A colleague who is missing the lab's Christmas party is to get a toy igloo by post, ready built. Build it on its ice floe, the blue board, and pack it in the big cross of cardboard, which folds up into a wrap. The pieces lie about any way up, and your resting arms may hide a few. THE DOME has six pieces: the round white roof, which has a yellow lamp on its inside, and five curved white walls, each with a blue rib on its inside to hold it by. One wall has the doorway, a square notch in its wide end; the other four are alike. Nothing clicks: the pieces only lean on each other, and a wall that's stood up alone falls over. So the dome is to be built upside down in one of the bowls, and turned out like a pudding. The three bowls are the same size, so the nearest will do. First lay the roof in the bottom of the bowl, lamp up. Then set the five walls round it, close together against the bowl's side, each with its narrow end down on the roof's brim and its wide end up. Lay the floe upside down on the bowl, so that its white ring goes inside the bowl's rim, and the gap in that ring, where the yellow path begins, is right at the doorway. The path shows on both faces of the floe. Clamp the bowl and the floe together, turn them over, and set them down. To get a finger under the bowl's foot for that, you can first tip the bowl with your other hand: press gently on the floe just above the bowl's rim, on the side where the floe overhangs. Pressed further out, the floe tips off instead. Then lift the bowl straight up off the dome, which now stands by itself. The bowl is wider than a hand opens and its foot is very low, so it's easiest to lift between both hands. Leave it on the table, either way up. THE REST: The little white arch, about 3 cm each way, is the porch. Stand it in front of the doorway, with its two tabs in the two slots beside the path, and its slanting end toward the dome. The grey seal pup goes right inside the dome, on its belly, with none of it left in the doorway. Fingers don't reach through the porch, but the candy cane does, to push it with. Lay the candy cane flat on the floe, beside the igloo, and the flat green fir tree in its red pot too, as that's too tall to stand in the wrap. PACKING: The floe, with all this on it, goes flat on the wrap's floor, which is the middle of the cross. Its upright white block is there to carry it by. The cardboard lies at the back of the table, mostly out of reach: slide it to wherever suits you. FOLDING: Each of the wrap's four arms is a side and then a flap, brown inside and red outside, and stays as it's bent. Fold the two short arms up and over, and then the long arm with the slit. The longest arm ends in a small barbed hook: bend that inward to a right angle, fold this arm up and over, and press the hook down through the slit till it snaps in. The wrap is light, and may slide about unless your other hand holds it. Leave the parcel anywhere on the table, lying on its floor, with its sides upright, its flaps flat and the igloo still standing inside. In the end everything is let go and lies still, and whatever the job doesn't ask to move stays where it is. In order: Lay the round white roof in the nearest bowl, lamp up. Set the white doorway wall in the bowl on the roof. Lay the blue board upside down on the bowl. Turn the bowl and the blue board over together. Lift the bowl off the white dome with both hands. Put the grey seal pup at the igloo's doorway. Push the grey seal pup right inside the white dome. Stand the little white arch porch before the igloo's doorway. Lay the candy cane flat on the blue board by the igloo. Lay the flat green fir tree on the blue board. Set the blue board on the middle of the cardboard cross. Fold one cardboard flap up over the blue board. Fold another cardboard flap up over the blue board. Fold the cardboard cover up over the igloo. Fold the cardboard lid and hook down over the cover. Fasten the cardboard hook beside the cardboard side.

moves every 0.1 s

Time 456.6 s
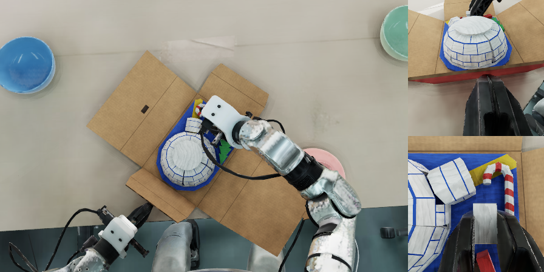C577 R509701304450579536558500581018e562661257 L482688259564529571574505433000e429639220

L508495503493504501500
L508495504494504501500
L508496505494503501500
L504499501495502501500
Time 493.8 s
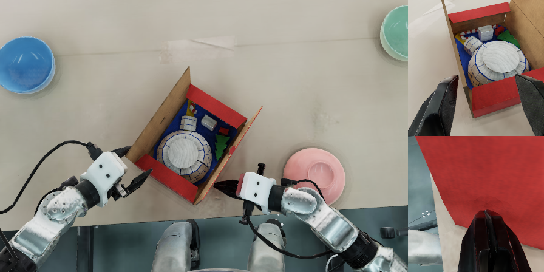C577 R510684267410539522526504597000e584665225 L478674279566548558565502424053e431628217

R491513495503499500500 L504500498
R494510497503499499500 L504500498
R494508499503499499500 L503501498
R494506498 L503501498
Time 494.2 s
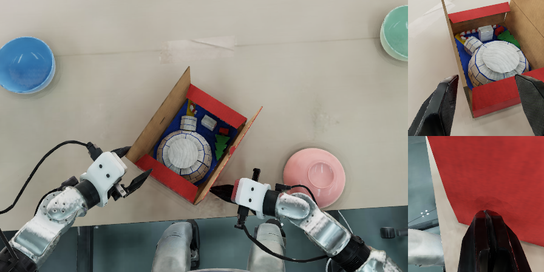C577 R508688266411539523526503597000e583667223 L478674279566548558565502424053e431628217

R494506498 L503501498
R494506498 L504500498
R494506499 L504500498
R494506499 L503501498
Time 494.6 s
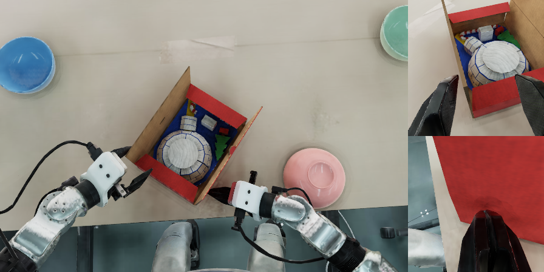C577 R507690265411539523526503597000e582668222 L478674279566548558565502424053e431628217

R495504499 L503501498
R496501499 L503501498
R496499500 L503500498
R496498500 L503500498
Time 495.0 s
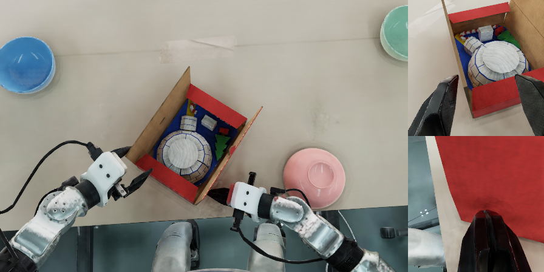C577 R507692264411539523526503596000e581669222 L478674279566548558565502424053e431628217

R497498500 L503500498
R497498500 L503501498
R497498500 L502501498
R497498501 L502501499
R497498501
R497498501
R497498500
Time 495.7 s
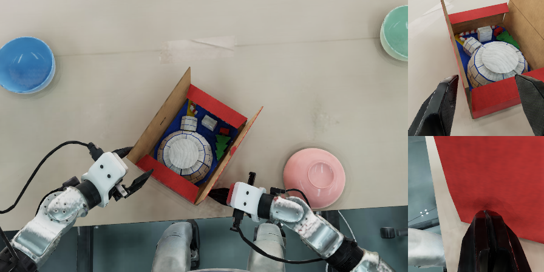C577 R507692264411539523526503596000e581669222 L478674279567548557565502424053e431628217

R497498500
R497498500
R497497500
R497497500
R497497500
R497497500
R497497500
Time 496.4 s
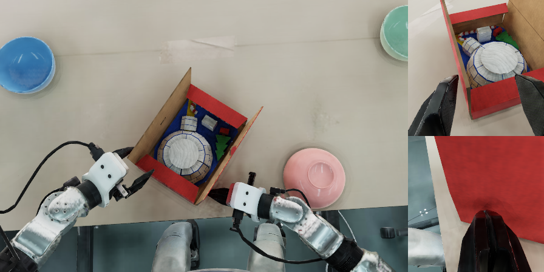C577 R506692264411539523526502597000e581669222 L479674279567548557564501424053e431628217

R497498500
R498498500
R498498500e502497504
R499498500
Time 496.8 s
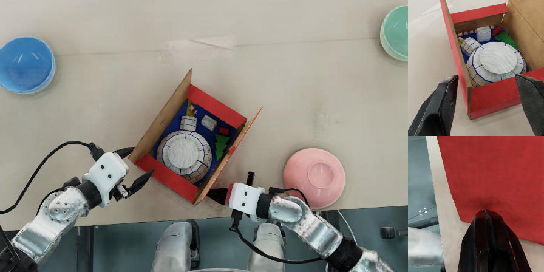C577 R506692264411539523525500597000e581669223 L479674279567548557564501423053e431628217

R499498500
hold
hold
hold
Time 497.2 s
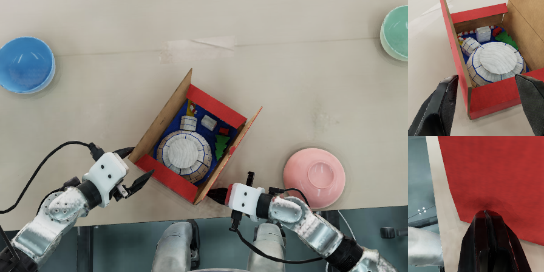C577 R506692265411539523525500597000e582669223 L479674279567548557564501423053e431628217

L503500498
L507501496500499500500
L509502494500498501500
L510502494
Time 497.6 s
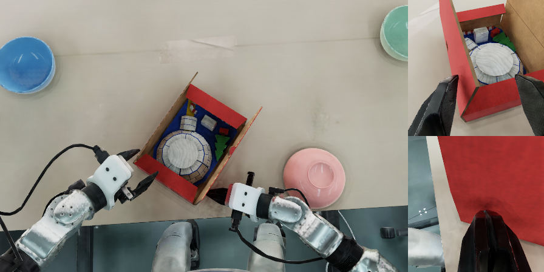C577 R506692264411539523525501597000e582668223 L481674278566548558566501425053e431628217

L510504493499498501500
L511505492
L512507491
L512508491499501501500
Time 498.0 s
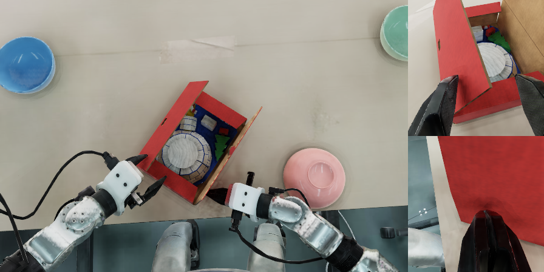C577 R506692264411539523525501597000e582668223 L485676275565549559567501426053e431629218

L511510491
L510511492499501502500
L509512493
L508513493
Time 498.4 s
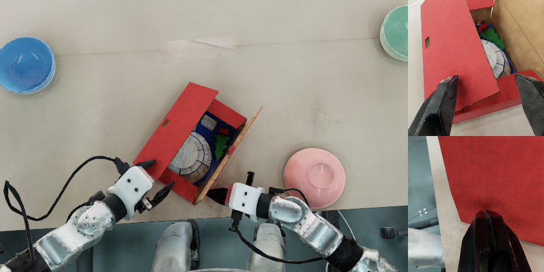C577 R506692264411539523525501597000e582668223 L488679273565550558567501425053e430632220

L506514494499500502500
L505514495
L503510496
L501509497
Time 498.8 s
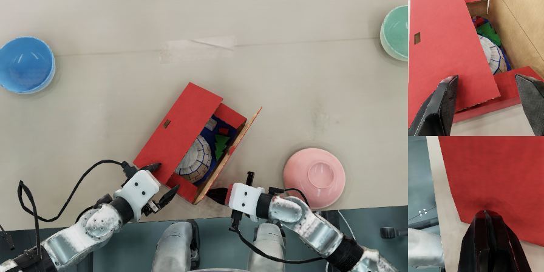C577 R506692264411539523525501597000e582668223 L490683272564550558566501425053e430636221

L500510497
L500511497
L499511498
L499511498
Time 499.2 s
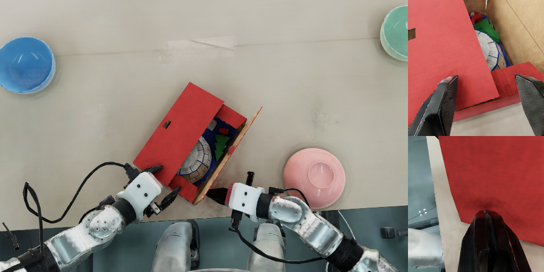C577 R506692264411539523525501597000e582668223 L491685272564550558566501425053e430638222

L499511498499500502500
L499508499
L499505499
L498504499
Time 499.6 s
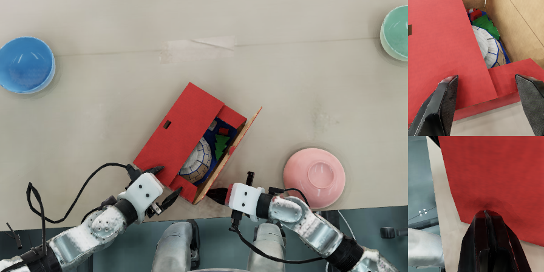C577 R506692264411539523525501597000e582668223 L491687272564551557566501425053e429639222

L498503499
L498503499
L498503499
L498503499
L498503499
L498503499
L498503499
L499502500
L499502499
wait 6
R506493497
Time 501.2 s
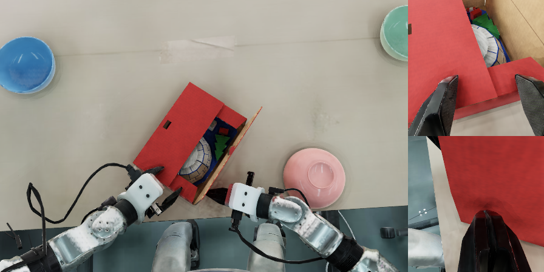C577 R506691264411539523525501597000e582668223 L491687271564551557566501425053e429639222

R511486494
R513471495499499500500
R510459498499498500500
R509452501499497499500
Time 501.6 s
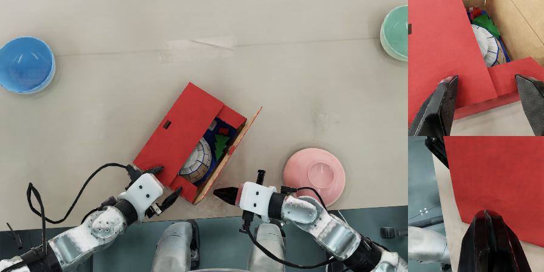C577 R510681264411539522524500597000e586661224 L491687271564551557566501425053e429639222

R508449502499497500500
R509449503498498500500
R510449504498498500500
R510449505e507459510
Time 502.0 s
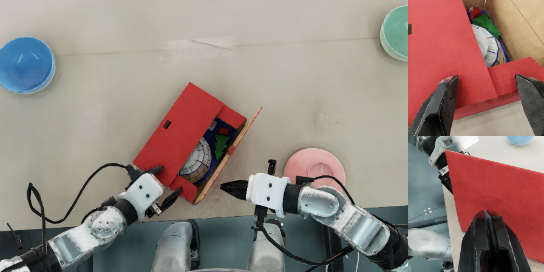C577 R513662265411541518519499598000e589649230 L491687271564551557566501425053e429639222

R510449507497499500500e504459508
R510458515497498500500
R510467522497496500500
R510485525496497499500
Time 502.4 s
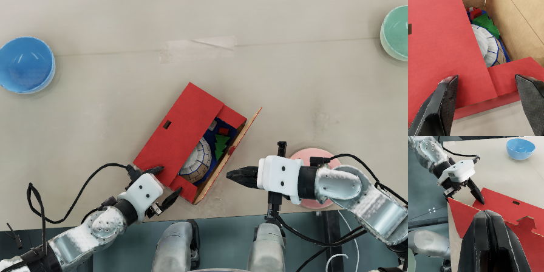C577 R514648268410541513513498599000e589639234 L491687271564551557566501425053e429639222

R511497525496499497500
R510503523497500497500
R508502521498501498500
R507501518499501498500
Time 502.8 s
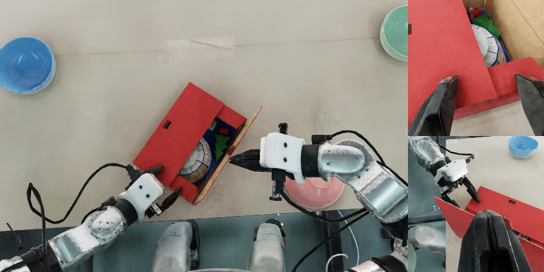C577 R516647274410543507508501600000e587639240 L491687271564551557566501425053e429639222

R506500513
R504501512
R501501512
R499500513
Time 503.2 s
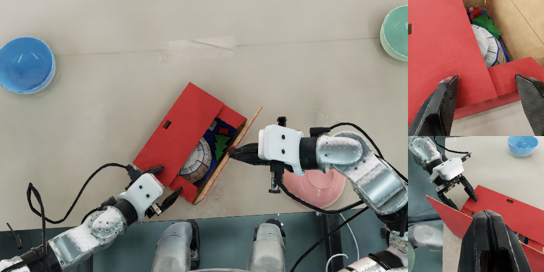C577 R515648277410544506507502600000e586639243 L491687271564551557566501425053e429639222

R499500513
R501499511
R503499509
R504498507
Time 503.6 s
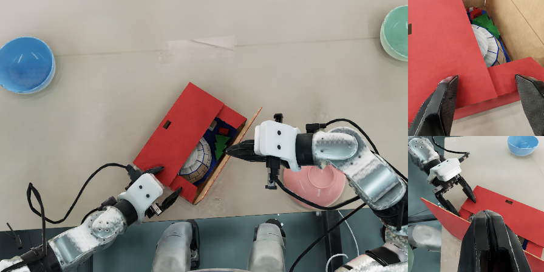C577 R514648278411545505507502600000e585640244 L491687271564551557566501425053e429639222

R504498507
R504498507
R504498507
R503498506
R503498506
R502498505
R502498505
R502498504
R502498504
R502498504
R502498504
R502498504
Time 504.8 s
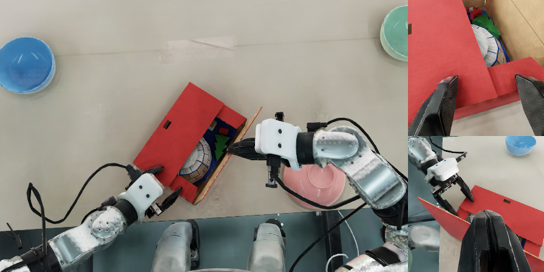C577 R515648279411545507508502600000e585640244 L491687271564551557566501425053e429639222

R502498504
R502498503
R501498501
hold
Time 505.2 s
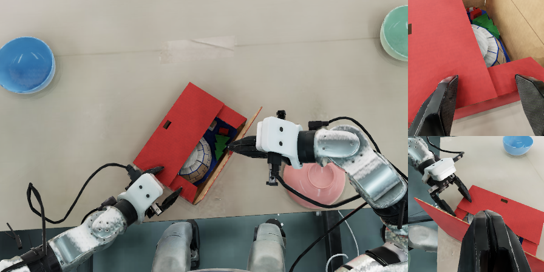C577 R515648280411545508510502600000e584640245 L491687271564551557566501425053e429639222

hold
R498500502
R496503503
R495505504
R495507505
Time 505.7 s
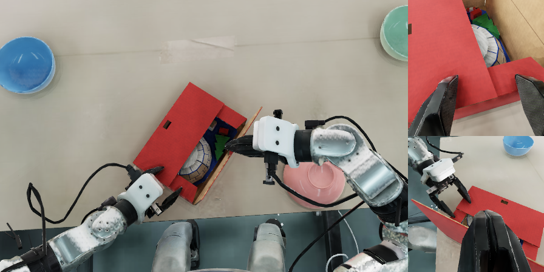C577 R514649280411544508509501600000e584640245 L491687271564551557566501425053e429639222

R496506504
R496506504
R497507504
R497507503
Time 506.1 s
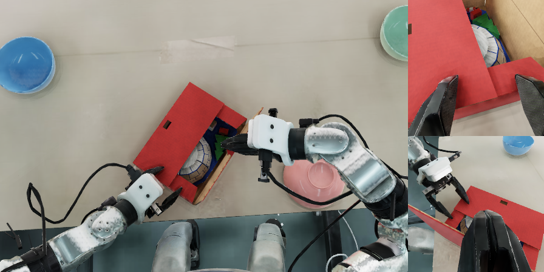C577 R512650281411544508509501600000e583642247 L491687271564551557566501425053e429639222

R498507503
R498506502
R499507501
R499507501
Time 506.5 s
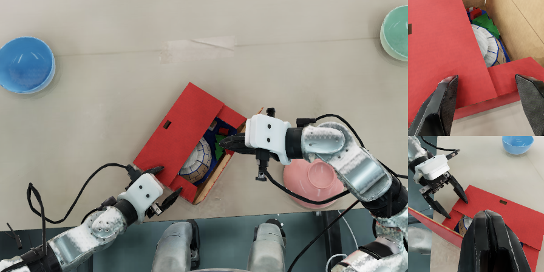C577 R512652282411545508510501600000e583642247 L491687271564551557566501425053e429639222

R499505500
R499503500
R500502500
R500502500
R500502499
R499502499
R500502499
R500502500
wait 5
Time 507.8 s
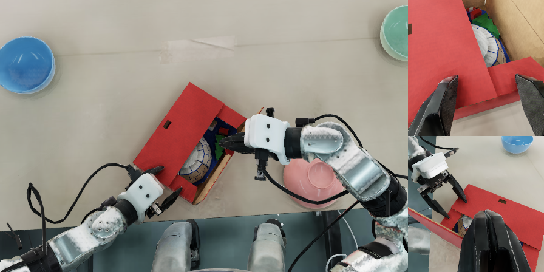C577 R512653282411545508510501600000e583643247 L491687271564551557566501425053e430639222

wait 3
R500499499 L497490498
R500498499 L495481496
R500497499 L495475501503503500495
R500496500 L499470509508508497495
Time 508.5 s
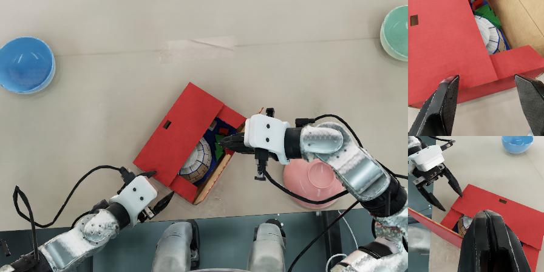C577 R512653282411545508510501600000e583643247 L487685269562556555565503424050e430634220

R502495499 L502474525513513498486
R503494497 L502481537517516500488
R506494495 L500484545518515502482
R508495492 L495486546516513503487
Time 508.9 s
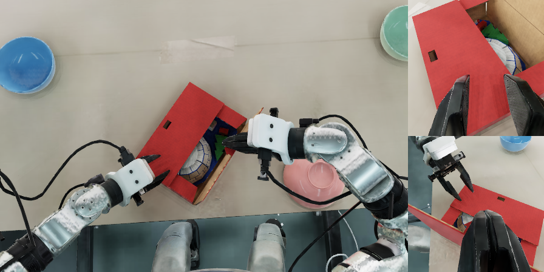C577 R514653282412546510511501599000e583642246 L487682279571550550550513415029e430638224

R506496492 L494486537513508502493
R505494492 L492486537510506502486
R507494491 L492484540509505501487
R506495493 L494484534509504500494
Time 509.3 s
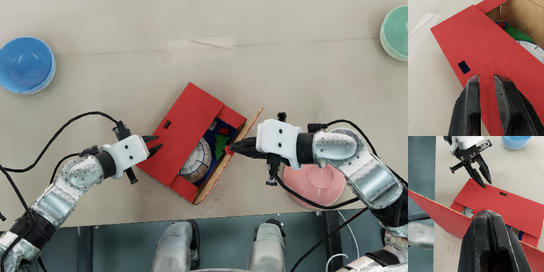C577 R517653280412546509511501599000e586641243 L484682290573550547543520412014e431644231

R506495492 L491487533506501499492
R507495491 L491486535504502497492
R508496490 L491487537500501495492
R507496491501499503500 L489491533497499494500
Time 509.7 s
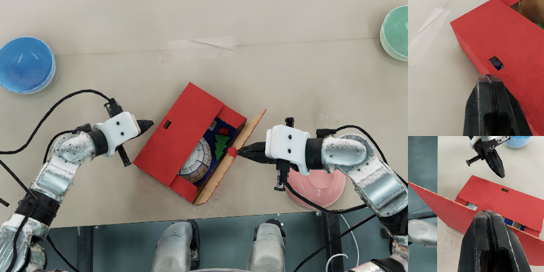C577 R520653278411545510511501599000e588641239 L480683300574551544542515411000e434648237

R503500494502502507500 L493493524495499492500
R501503496502504510500 L496495518495499492500
R499507498503506511500 L500496512496500492500
R498510498502507511500 L503497510498500492500
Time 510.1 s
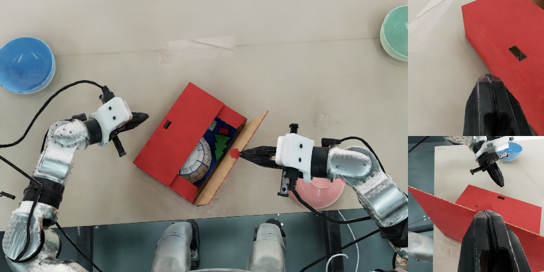C577 R520653278407532517517498599000e589645233 L477687303577551539544502410000e438651242

R499514499501508510500 L507502507501500494500
R500518498500508509500 L509506505504500495500
R500522499499508507500 L511506502505501496500
R499524500498508505500 L512503503506501497500
